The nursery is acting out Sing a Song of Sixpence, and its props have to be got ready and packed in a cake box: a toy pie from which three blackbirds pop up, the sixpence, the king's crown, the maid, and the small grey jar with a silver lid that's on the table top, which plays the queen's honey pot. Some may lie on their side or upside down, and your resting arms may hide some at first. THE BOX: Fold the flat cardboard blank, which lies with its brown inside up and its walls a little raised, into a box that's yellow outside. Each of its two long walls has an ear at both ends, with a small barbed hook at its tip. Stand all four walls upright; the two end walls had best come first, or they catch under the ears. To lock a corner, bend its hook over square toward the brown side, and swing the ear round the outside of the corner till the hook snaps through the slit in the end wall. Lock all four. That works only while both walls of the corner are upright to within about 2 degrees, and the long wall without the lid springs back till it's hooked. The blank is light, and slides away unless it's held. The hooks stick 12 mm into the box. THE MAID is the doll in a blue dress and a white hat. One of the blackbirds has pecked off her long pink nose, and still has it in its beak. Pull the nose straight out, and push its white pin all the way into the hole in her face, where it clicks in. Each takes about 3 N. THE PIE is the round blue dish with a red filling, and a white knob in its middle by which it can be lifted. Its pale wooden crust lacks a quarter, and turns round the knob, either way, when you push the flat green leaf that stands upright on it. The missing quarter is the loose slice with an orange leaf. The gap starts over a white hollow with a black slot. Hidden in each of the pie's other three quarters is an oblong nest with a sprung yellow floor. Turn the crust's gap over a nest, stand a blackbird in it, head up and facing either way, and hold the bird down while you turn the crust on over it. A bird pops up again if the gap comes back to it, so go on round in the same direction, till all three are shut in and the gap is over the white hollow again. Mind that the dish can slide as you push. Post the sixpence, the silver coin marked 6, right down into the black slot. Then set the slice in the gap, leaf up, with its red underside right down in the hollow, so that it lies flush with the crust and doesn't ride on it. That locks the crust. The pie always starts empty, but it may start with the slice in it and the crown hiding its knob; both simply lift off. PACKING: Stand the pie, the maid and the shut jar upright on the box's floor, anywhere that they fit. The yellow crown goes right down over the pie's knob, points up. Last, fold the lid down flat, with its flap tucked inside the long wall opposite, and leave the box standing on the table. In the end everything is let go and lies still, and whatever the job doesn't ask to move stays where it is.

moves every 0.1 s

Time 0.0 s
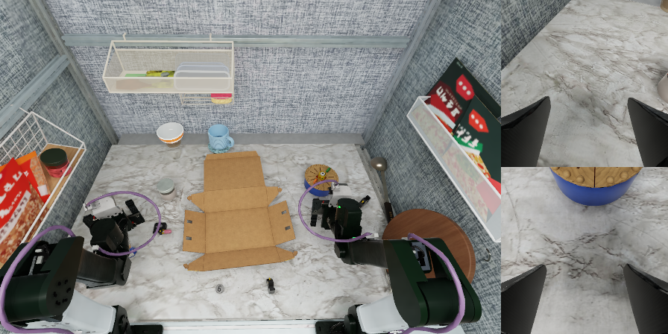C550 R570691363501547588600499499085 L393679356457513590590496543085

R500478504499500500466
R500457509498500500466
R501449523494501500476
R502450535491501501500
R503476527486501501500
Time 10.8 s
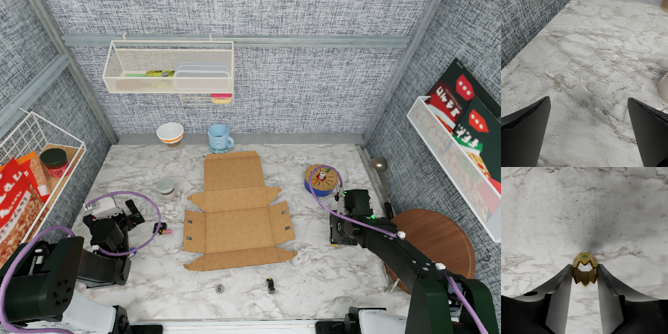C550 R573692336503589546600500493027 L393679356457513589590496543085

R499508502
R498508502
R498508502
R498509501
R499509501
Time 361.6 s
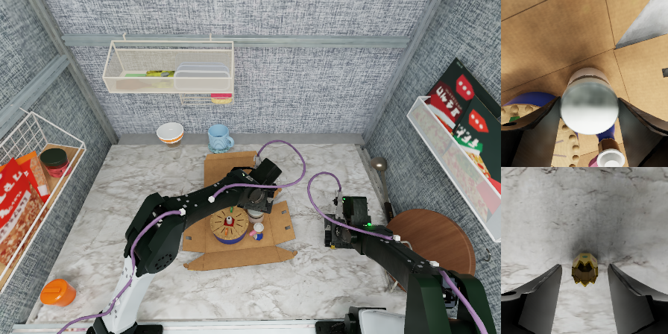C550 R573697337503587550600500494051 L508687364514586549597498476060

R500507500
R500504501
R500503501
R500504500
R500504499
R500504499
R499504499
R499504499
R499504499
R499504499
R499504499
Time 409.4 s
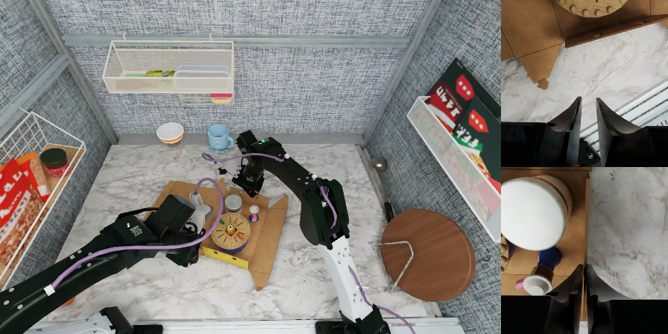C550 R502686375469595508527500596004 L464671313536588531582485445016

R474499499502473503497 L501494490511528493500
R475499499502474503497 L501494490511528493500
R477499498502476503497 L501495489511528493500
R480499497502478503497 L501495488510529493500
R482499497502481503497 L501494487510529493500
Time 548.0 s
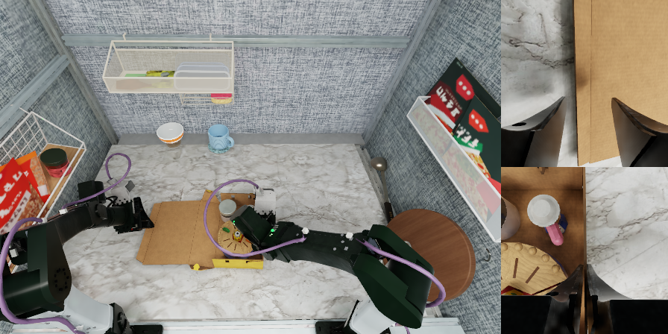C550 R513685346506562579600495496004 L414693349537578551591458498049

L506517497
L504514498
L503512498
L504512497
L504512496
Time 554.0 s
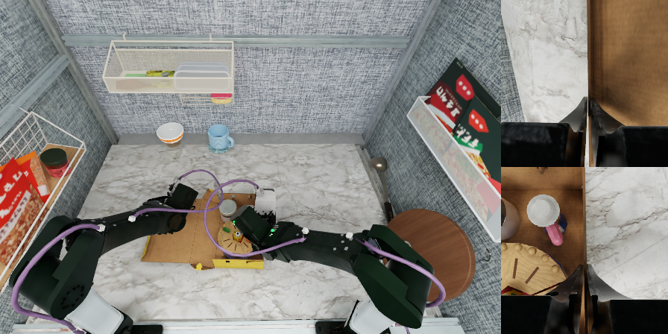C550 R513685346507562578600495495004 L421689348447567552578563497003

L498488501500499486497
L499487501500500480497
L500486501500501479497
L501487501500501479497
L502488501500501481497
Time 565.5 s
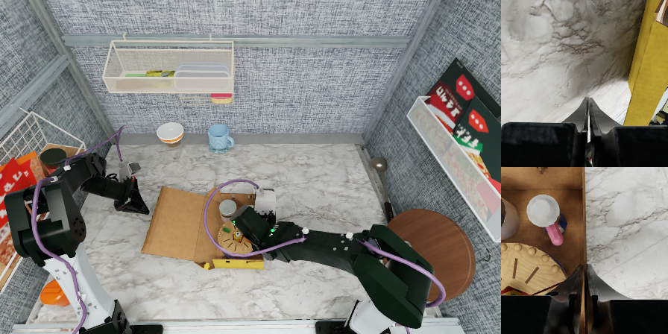C550 R513685346507562578600495495004 L418681355566573515574433499000

L524502500
L524498503
L523493505503498500500
L522479505504497499500
L522466506505497497500
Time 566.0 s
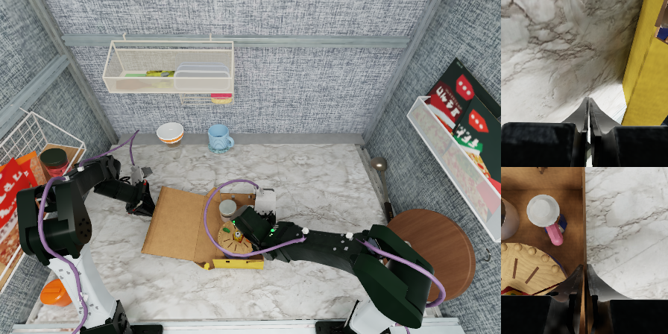C550 R513685346507562578600495495004 L426683355567573511573432501000

L522457505505498495500
L523453503504498494500
L526452503503498492500
L531449503503499490500
L536448502504499488500
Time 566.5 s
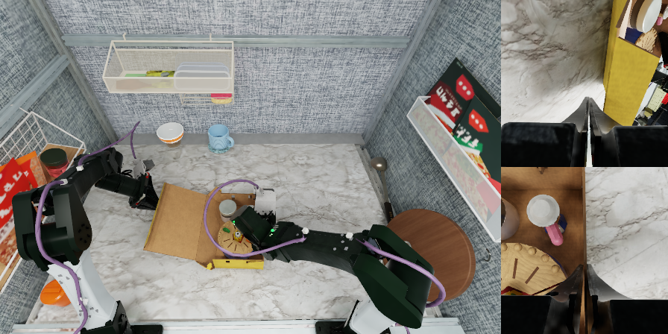C550 R513685346507562578600495495004 L433674355571569513570428501000

L539448502504499487500
L541450500503499486500
L542452500503499486500
L543455501503499486500
L541458502504499486500
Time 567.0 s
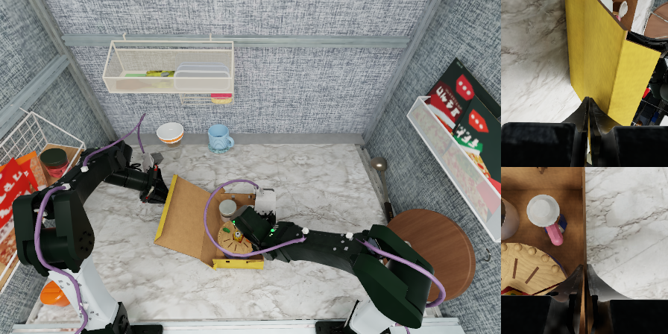C550 R513685346507562578600495495004 L445663355579560513560420502000

L532465502504499488500
L528471502504499489500
L526474501504499490500
L526474501504499490500
L525474500505500491500
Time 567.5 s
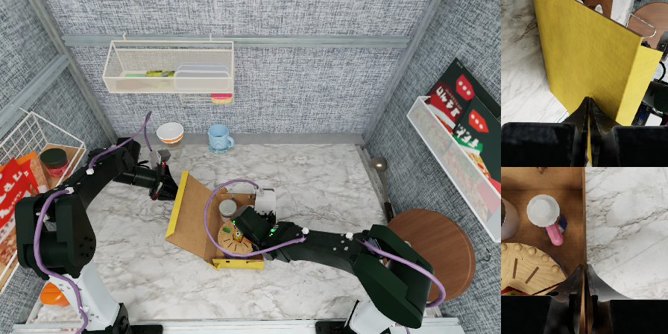C550 R513685346507562578600495495004 L453658355584553513553415504000

L522475500505500492500
L520476500506500493500
L518477500506500494500
L516477500506501495500
L515477500506501496500
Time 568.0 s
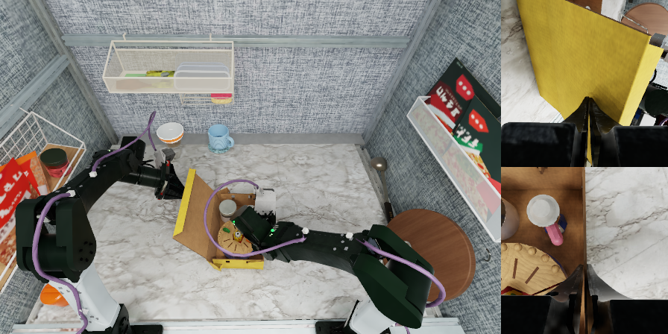C550 R513685346507562578600495495004 L457657355585551514550414505000

L514478500506501496500
L514478500507501496500
L513478500507501496500
L511479500507501497500
L509480499507501497500
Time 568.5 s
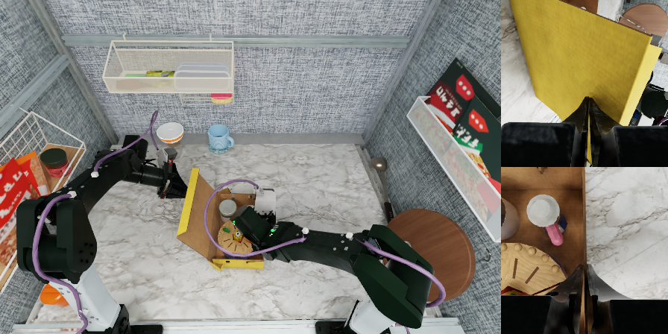C550 R513685346507562578600495495004 L459656356585550514550413505000

L508481499507501497500
L508481499507501497500
L508481499507501497500
L508482499507501497500
L508482499506501497500
L508482499506501497500
L508482499507501497500
L508482499507501497500
L508482499507501497500
L508483498506501497500
L507483498506501497500
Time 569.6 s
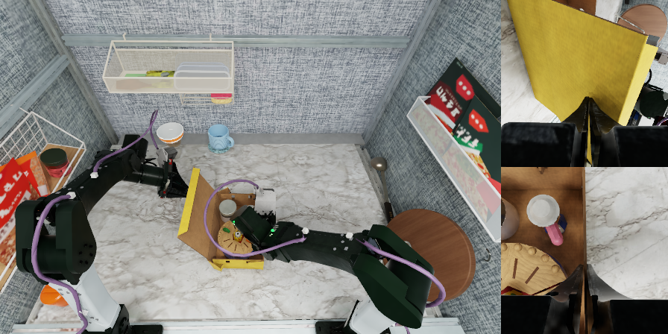C550 R513685346507562578600495495004 L459655356586549515549413504000

L506484498506501497500
L505487498504501498500
L505489498503501498500
L505490498503501498500
L505490498503501498500
L505490498503501498500
L505490498503501498500
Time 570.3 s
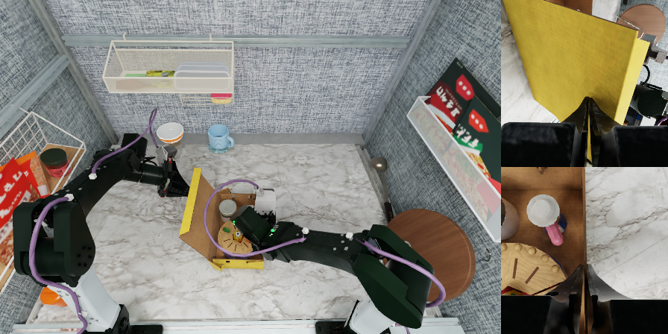C550 R513685346507562578600495495004 L460653356586549516549413502000

L505490498503501498500
L504490498503501498500
L503492499
L502496499
hold
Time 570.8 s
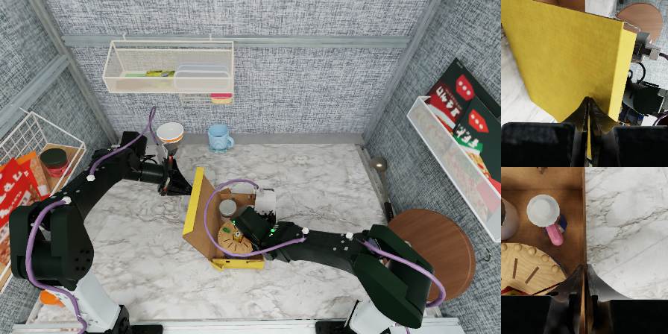C550 R513685346507562578600495495004 L461651355587547516548412499000

hold
hold
L496507500
L492513499
L493522496
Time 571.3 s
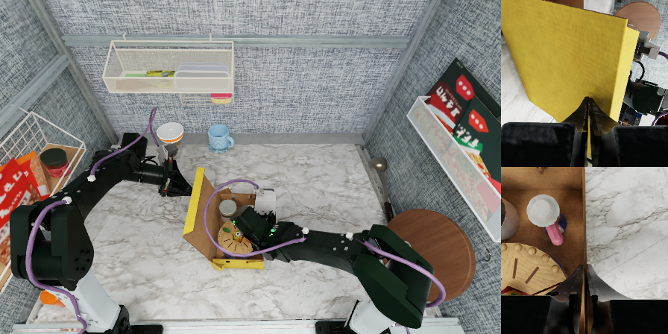C550 R513685346507562578600495496004 L461652354588546515546411500000

L495531495
L499538494
L502539495503499503500
L506538496504499503500
L509537497505499503500
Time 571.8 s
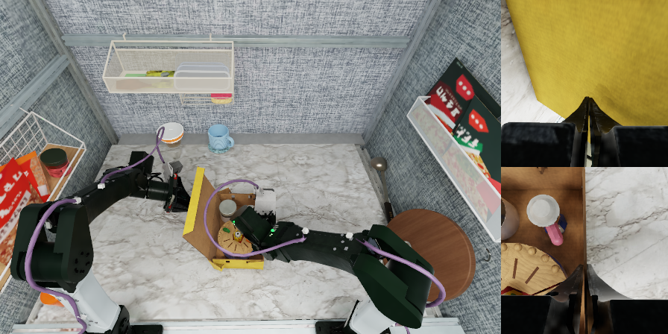C550 R513685346507562578600495496004 L463665348588545512545411502000

L508538499505498503500
L507536501505497503500
L503527506505497503500
L502519509505497504500
L502514511505496504500
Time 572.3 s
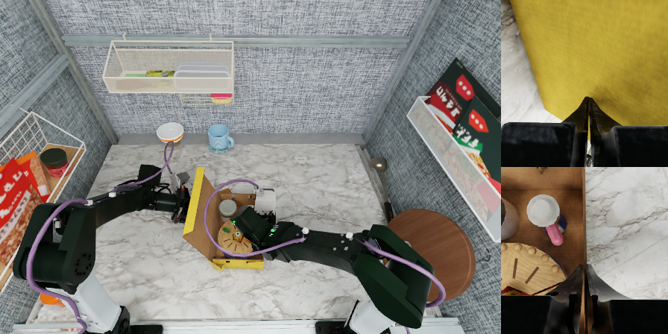C550 R513685346507562578600495496004 L467673345589543513544410499000

L503513509503496505500
L503513507501496505500
L503509508501496505500
L504508508501497505500
L506508508502497505500
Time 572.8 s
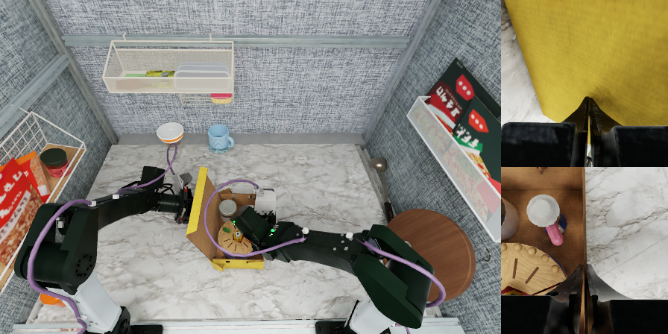C550 R513685346507562578600495496004 L470674345590543513543410500000

L506508508502497505500
L506508508502497506500
L506508508502497506500
L506508508502497506500
L506507508502497505500
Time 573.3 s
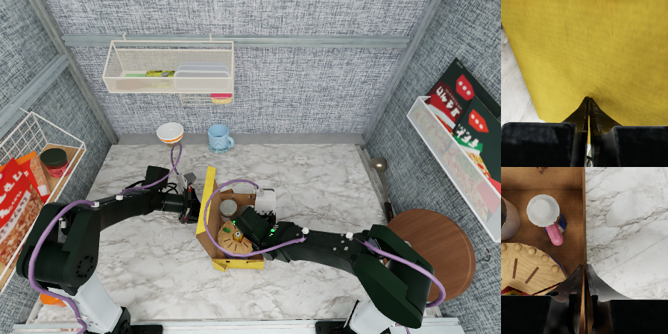C550 R513685346507562578600495495004 L473674345589543513543410500000

L504507508502496505500
L504507508503497505500
L503507508504497505500
L503507508504498505500
R498499500 L502507508504498505500
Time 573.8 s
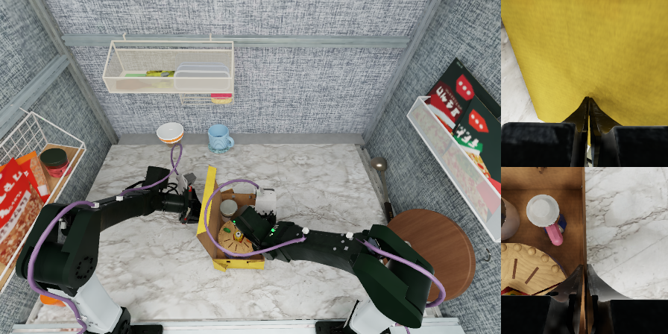C550 R514686346507562578600495495004 L473674345589544513544410502000

L501508508504498505500
R498499500 L500508508504498505500
L500509508504498505500
L499509508504498505500
L498509508503498505500
L498510508503498505500
L497510508503498505500
L497510508504498505500
L497510508503498505500
L497510508503498505500
L497510508504498505500
L497510508504498505500
L497510508503498505500
L497510508503498505500
L497510508503498505500
L497510508504498505500
L497510508504498505500
L497510507503498504500
L497509507503498504500
L497509507503498504500
L497510507502498504500
L497509507502498504500
L497509507502498504500
L497509507502498504500
L497509507503498504500
L497510507502498504500
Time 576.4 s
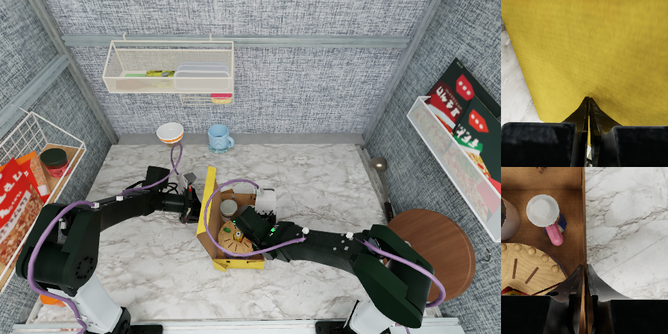C550 R514685346507562578600495495004 L473674346589544514544410500000

L497509506502498504500
L497509505501498504500
L497508505501498504500
L497508504501499503500
L497508504501499503500
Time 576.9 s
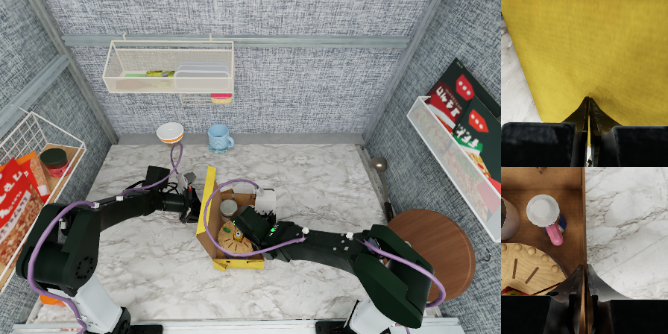C550 R514685346507562578600494495004 L473675346588544515545411500000

L497508504501499503500
L497508504501499503500
L497508504500498503500
L497508504500498503500
L497508504500498503500
L497508504500498503500
R499500500500500500514 L498508504500498503500
R500499500500500500512 L497508504500498503500
R499492500500500501511 L498507504
